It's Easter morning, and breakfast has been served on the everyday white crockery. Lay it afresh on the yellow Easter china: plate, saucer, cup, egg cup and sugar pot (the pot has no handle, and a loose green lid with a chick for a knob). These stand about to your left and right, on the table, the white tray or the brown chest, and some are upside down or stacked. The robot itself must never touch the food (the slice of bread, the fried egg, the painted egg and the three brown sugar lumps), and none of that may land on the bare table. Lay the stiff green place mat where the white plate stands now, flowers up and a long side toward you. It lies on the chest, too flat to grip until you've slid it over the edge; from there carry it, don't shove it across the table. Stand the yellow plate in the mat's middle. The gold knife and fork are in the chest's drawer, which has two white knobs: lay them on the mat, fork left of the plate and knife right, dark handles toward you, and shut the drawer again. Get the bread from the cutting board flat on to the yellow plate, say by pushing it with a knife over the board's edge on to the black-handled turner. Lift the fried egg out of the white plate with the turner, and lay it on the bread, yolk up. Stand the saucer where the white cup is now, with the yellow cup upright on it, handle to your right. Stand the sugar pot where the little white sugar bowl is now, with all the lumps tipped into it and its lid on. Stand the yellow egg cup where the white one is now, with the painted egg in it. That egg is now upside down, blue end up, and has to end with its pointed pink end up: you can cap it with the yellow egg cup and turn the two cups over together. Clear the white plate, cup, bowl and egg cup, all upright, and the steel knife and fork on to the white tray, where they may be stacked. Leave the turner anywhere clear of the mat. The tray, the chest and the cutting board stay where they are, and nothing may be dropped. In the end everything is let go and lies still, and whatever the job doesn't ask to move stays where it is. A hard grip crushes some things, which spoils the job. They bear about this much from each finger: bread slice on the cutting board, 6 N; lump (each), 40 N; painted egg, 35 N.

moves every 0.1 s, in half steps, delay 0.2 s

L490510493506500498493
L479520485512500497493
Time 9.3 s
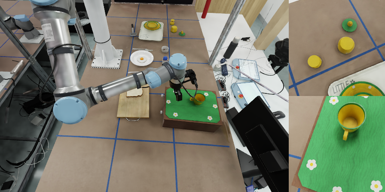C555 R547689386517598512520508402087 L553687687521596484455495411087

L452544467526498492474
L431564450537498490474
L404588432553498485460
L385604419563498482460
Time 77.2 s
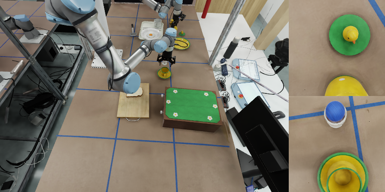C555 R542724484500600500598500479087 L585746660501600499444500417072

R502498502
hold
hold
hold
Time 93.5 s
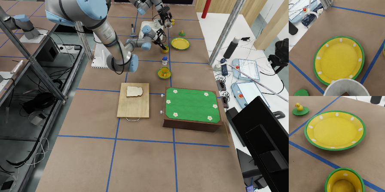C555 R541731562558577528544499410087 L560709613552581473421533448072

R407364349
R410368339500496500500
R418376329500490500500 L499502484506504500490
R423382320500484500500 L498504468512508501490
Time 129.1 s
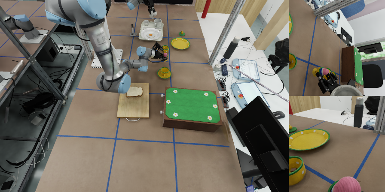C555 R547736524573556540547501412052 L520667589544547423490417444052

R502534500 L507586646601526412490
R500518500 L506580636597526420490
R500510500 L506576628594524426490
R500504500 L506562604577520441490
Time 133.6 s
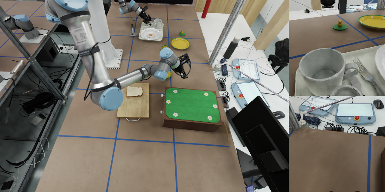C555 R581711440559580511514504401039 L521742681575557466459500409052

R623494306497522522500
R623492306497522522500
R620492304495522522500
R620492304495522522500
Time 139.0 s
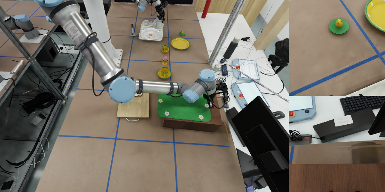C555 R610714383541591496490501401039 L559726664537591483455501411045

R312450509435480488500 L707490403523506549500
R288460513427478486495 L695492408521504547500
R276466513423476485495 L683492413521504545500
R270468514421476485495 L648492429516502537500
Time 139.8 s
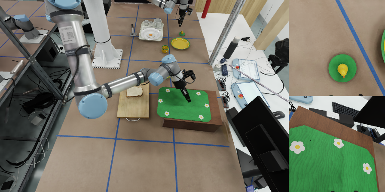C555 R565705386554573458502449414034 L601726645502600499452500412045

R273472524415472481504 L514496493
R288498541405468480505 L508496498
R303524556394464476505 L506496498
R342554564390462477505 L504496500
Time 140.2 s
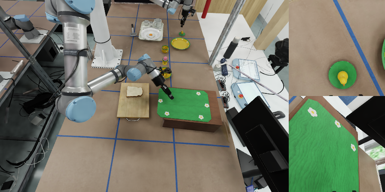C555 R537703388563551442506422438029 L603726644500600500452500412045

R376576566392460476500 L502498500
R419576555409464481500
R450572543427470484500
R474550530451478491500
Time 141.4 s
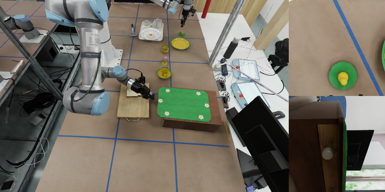C555 R515717399581500441500400499035 L604725644500600500452500412045

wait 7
R510500491 L504518496
R521498483 L510536493
R538498472 L515568491
R552498463498500502500 L519592487
R556498461 L517600489
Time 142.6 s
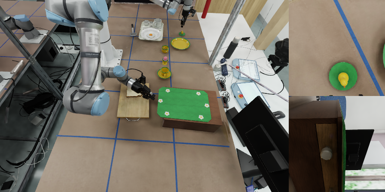C555 R517717397580501441500400499035 L604728644500600500452500412045

R556498459 L513600491
R550498463 L508588494
R544498467 L504576496
R531500476 L502552498
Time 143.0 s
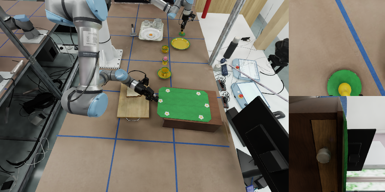C555 R523717393580501441501400499035 L606740643500600500452500412045

R521500485 L502532498
R511500491498498500465 L502516498500502500460
R506500496498500500465 L502508498500502500460
R502500498498500500465 L500504498500500500460
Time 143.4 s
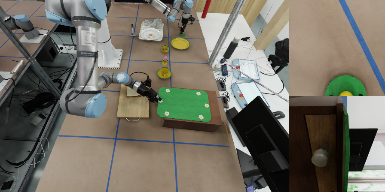C555 R527717390580501441501400499035 L606746642500600500452500412045

hold
R500500500500500500476 L500500498500500500468
R500500500500500498492 L500500498500500500474
R500500502500500498495 L500500500500500500474
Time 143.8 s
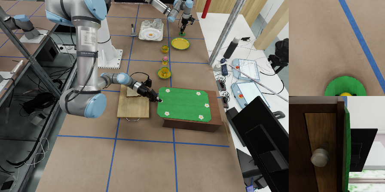C555 R527716390580501441501400500005 L606747642500600500452500412025

R500500502500500498495 L500500500500500500474
R500500502502500500495
hold
L500484500
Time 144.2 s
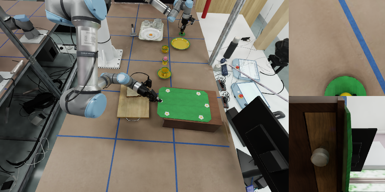C555 R527716390580500441500400500005 L607747642500600500452500412025

L500468500
L491432490
L487400485500496500490
L457400446500492500490
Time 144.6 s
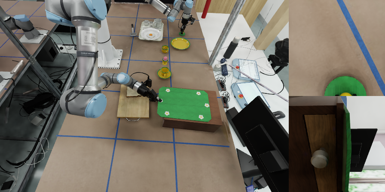C555 R527717390581501441500400499005 L606745641500600500451500413025

L428412408500488500490
L404432374500486500490
L385450349500484500490
L376462337500484500490
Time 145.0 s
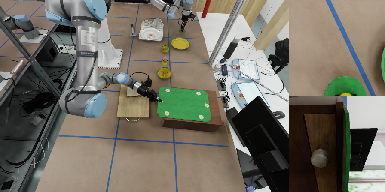C555 R527717390580501441501400499005 L601733634500600500454500411025

L372468331500482500490
L370472330500482500490
L370472330500482500490
L370474330500482500490
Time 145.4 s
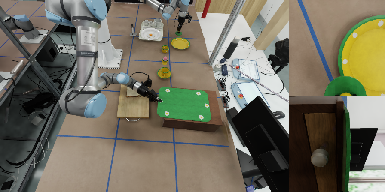C555 R527716390580501441501400499005 L587729614500600500460500408025

L369474328500484500490
L369474328500484500490
L371472325500484500490
L378472335500484500490
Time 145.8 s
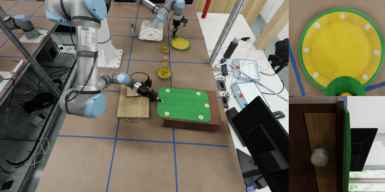C555 R527716390580501441501400499005 L571726593500600500467500406025

L387474347500484500490
L408478377500488500490
L428482404500490500490
L452488437498494500490
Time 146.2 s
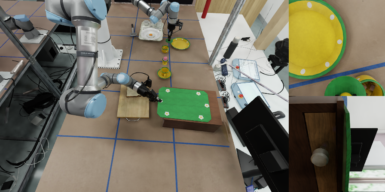C555 R527717390580501441501400500005 L557724573500600500473500404025

L472492462
L485494479
L491496490
L496496496
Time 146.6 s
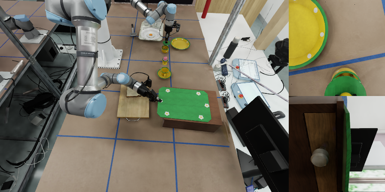C555 R527717390580501441501400499005 L552723566500600500476500403025

L498496498
L498496500
hold
hold
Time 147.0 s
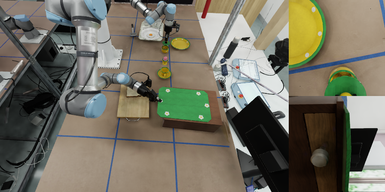C555 R527717390580501441501400499005 L551722565500600499476499403025

hold
hold
hold
hold
hold
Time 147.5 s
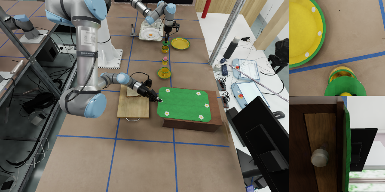C555 R527717390580501441501400499005 L551722566500600499476499403025

hold
L502520500
L502540498
L502560498502500500490
L500572498
L500570498
L500564498
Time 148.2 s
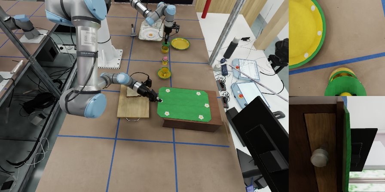C555 R527717390580501441501400499005 L551728566500600500476500403025

L500544496
L500528496
L498516496
L498508496
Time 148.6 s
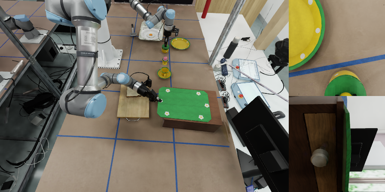C555 R527717390580501441501400499005 L551734566500600500476500403025

L500504496
L500502496
hold
hold
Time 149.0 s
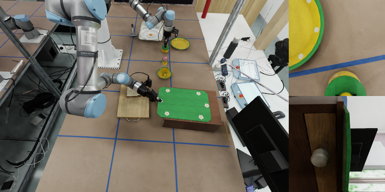C555 R527716390580501441501400499005 L551735566500600500476500403025

hold
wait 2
R500482500 L498498500500500500518
R500464500 L498498500500500500518
R497428512498494504495 L498498500500500500518
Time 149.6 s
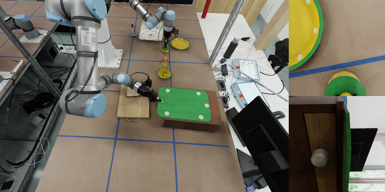C555 R527716390580501441501400499005 L551735565500600500476500403025

R493398522498490508495 L498498500500500500518
R482376563497476520495 L500480502500500500512
R470364600496464532495 L500460502
R456364637495452542495 L502424508494488494500
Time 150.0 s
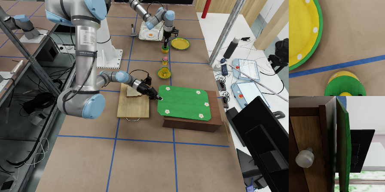C555 R526708392582503443503400500005 L551735565500600500476500403043

R448366663495442548495 L507390516487476491500
R441378684493432547495 L514404531473448482478
R436388698493424543495 L519424545460422472478
R430410711492416535495 L523452557450402465478
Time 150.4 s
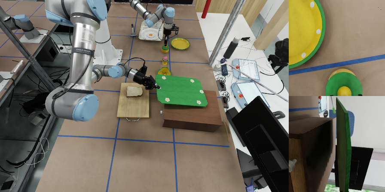C555 R521692409590518460521402504005 L551726566503600497482498402043

R427428717494410526495 L526472565443388459490
R425448719495404516495 L528482570439382458493
R423464719497402510495 L524488571437380456500
R423478721498398504495 L526492573435380456500
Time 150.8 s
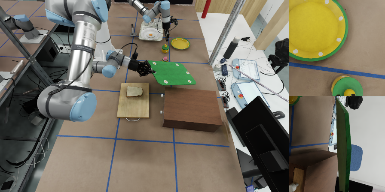C555 R514682434595531491532407516005 L554721573523596483521478405021

R419486727500394500495 L527494575435378456500
R418488733500392498495 L527508575435378456500
R416490733502390496495 L525522575435378454500
R416496729502392494495 L522556567439386458500
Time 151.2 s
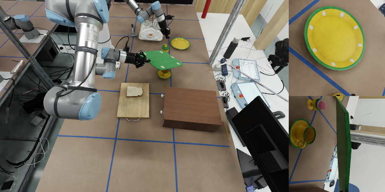C555 R505681459589535529527408529005 L558721582551583478556449435021

R417506725504396494495 L520586561443396459500
R429556691502414496495 L513594547458420468500
R441604658500432496495 L508592534468444476500
R459642611496454498495 L503566520481466485500
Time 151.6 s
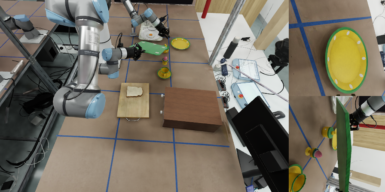C555 R495682487568534565511408537005 L561728589572568489566427480021

R472666576496472498495 L503542510489482491500
R483650547496486500495 L500524504496490496500
R490626529496494500495 L502512502
R491586517 L500506500
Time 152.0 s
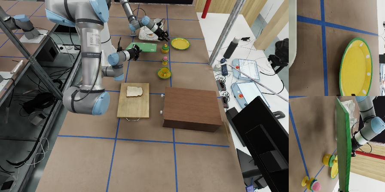C555 R491699500556534575503408539005 L561735591577563494563422494021

R495552510 L502504502
R496528504
R498512502
R500506502
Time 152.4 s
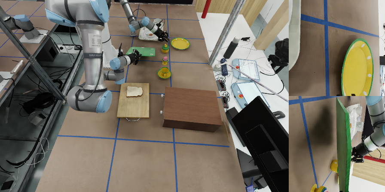C555 R490709502555536576503409541005 L561736591578563495563422495021

hold
hold
hold
hold
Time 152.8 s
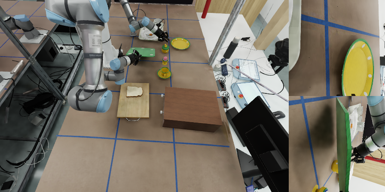C555 R490710502555536576503409541005 L561736592578563495563422495021

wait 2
R500508500
R500516500502500500495
R500526500504500500495
R500534500506500500495
R500536502506500500495
R502536502506500500495
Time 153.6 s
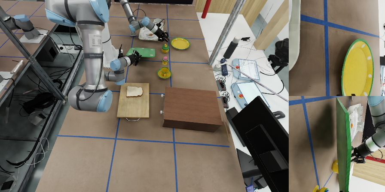C555 R490712502555535576503408540005 L561736592578563495563422495021

R508528500504498502514
R514520499500498502507
R514520495494496504511
R511520491490494505511
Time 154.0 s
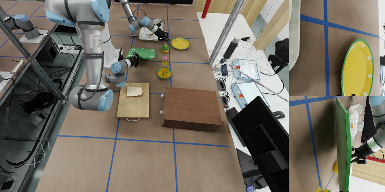C555 R490716502555533577503407538005 L561736592578563495563422495021

R505530488484492507509
R501538486481490509507
R497548482477486511511
R497556480473486512509
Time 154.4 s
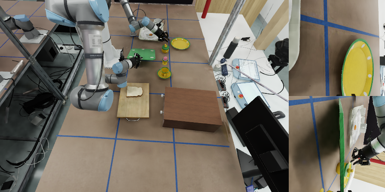C555 R491718502552537577504409542016 L561736592578563495563422495021

R495562480471484514510
R495568480469484514509
R495570480467482514510
R495572482467482514509
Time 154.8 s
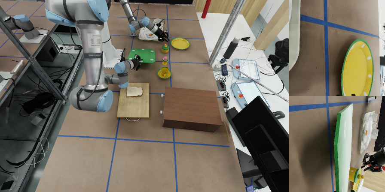C555 R491725500545548575506415552025 L561736592578563495563422495021

R495572484467482514511
R497572488469482514509
R498568492471484514509
R498566492471484514507
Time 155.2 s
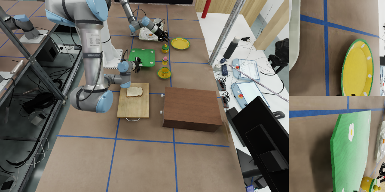C555 R490734498536561571506423563034 L561736592578563495563422495021

R498558492475486512500
R498552494477488511500
R498542494483490509500
R500534494486494507500
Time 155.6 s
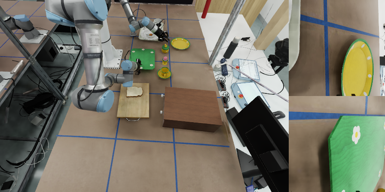C555 R489741498528570565505431572041 L561736592578563495563422495021

R499522488490496505500
R499514482494498502500
R498508474
R498506468
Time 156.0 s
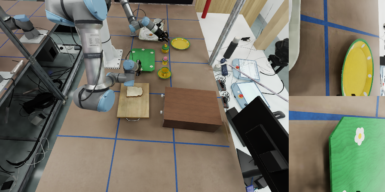C555 R489745497525574562505435575041 L561736592578563495563422495021

R498504462
R500502460
R499486456
R499472452
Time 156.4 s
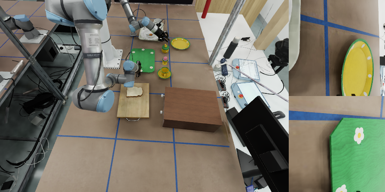C555 R489745494525574562505435576041 L561736592578563495563422495021

R497440456
R498412460
R498412468
R499418476
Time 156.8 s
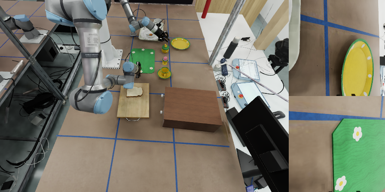C555 R489741489525574562505435576041 L561736592578563495563422495021

R499442484
R499464488
R500480492
R500492494
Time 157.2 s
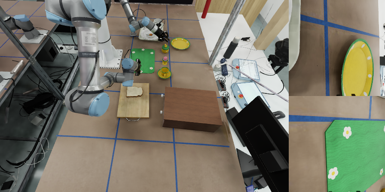C555 R488731487525574562505435576041 L561736592578563495563422495021

R500496494
R502500494
R502500496
hold
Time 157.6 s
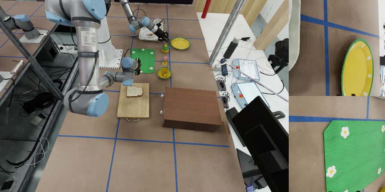C555 R488730486525574562505435576041 L561736592578563495563422495021

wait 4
L510506505
L521512511
L537524514
L553534517
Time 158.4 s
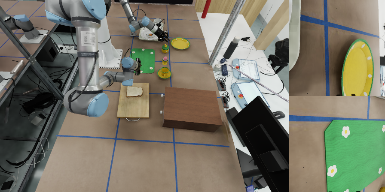C555 R489730486525575562505435576041 L561737592577563495563422495021

L557538515
L557540511
L551536507
L544532503
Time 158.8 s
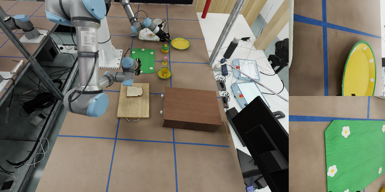C555 R489730486525575562505435576041 L567741594577563495563422495021

L532522502
L522512501
L514506501498500500478
L508502500498500500478
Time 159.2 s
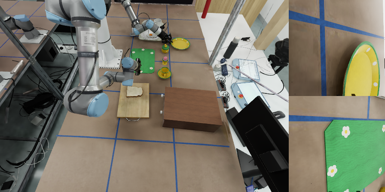C555 R489730486525575562505435576041 L572745594577563495563422495021

L506500500498500500478
hold
L502498500500500500492
L500498502500500500495
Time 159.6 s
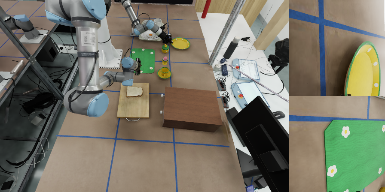C555 R489730486525575562505435576041 L573745594577563495563422496004

L500500502500500500495
L500500502500500500495
R503496490502510504500 L500484500
R507494482506518506500 L500470500
R517484457515542515500 L498448500500500496495
R526478436523562521500 L500432500500500492495
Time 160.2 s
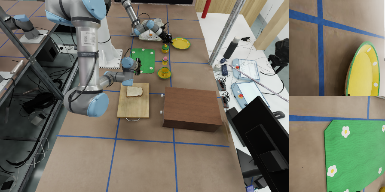C555 R489730485525574562507435576041 L573744594577563495563422496004

R537468414532586528500 L498408500499502488496
R544464397536602534500 L498388498499502484496
R549458387540612538500 L471370486499510488496
R551456379544618539500 L444358473499518490496
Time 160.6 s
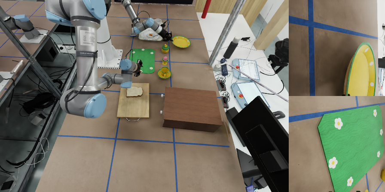C555 R492727478536571560533430563041 L573736594579561494560420496004

R553456377545622541500 L397382452500528494496
R553454375547624541500 L360410434500534496496
R552456373545624541500 L329444420502540498496
R552456373545624541500 L310466411500542500496
